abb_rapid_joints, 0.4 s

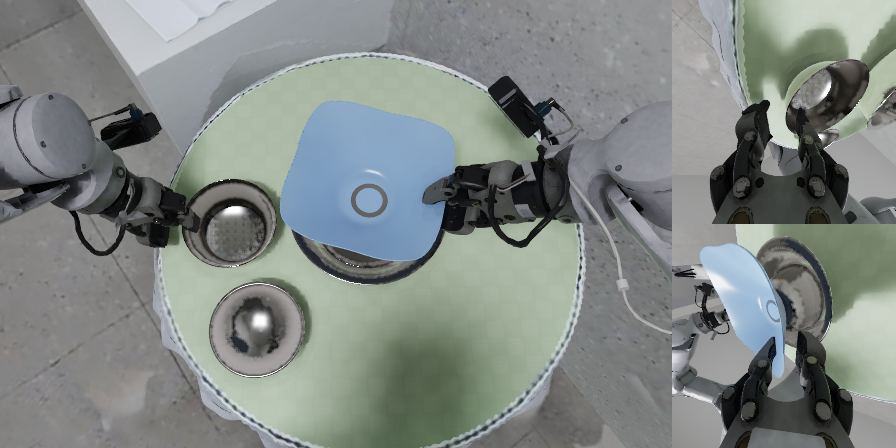R joints 19 -51 -8 -79 60 31 56, 498 -60 144, 6 69 -72, -6 -72 -69, 27. L joints 128 43 -116 -96 -68 21 -45, 437 264 53, 8 -30 -95, 25 -92 31, 32. Camera 242 11 715, 34 7 -94, 20 -98 0
T_ROB_R: MoveAbsJ [18.8,-50.6,-8.3,-79.2,59.9,31.3,56.1], vmax, fine, tool0;
T_ROB_R: g_MoveTo 27.5;
T_ROB_L: MoveAbsJ [128.1,43.2,-116.2,-96.3,-68.3,20.8,-45.4], vmax, fine, tool0;
T_ROB_L: g_MoveTo 32.0;

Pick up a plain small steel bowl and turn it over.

T_ROB_R: MoveAbsJ [23.0,-47.1,-8.3,-79.1,58.8,32.0,62.0], vmax, fine, tool0;
T_ROB_R: g_MoveTo 28.3;
T_ROB_L: MoveAbsJ [131.1,44.6,-117.0,-95.8,-68.9,20.5,-43.3], vmax, fine, tool0;
T_ROB_L: g_MoveTo 0.0;
